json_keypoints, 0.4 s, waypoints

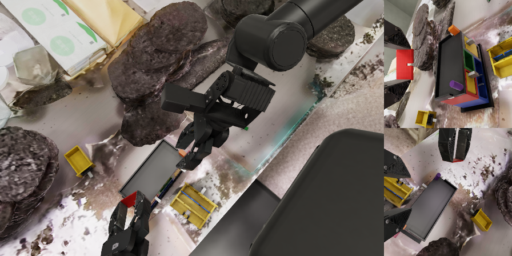R 302 -25 287, 13 53 -84, 70 -65 -30, 49. L 310 133 258, 57 -48 -66, 29 87 -39, 51. Camera 178 68 946, 22 -23 -95, -72 -69 0
{"right": {"points": [285.9, -89.1, 387.0, 277.9, -2.8, 297.1, 325.9, -47.6, 276.2]}, "left": {"points": [241.5, 191.3, 336.7, 320.8, 164.1, 243.9, 300.1, 102.4, 271.1]}}

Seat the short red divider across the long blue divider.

{"right": {"points": [286.2, -89.2, 387.1, 277.6, -2.5, 297.5, 326.5, -48.0, 276.2]}, "left": {"points": [227.4, 140.7, 311.5, 314.2, 83.5, 249.9, 297.1, 60.3, 254.3]}}
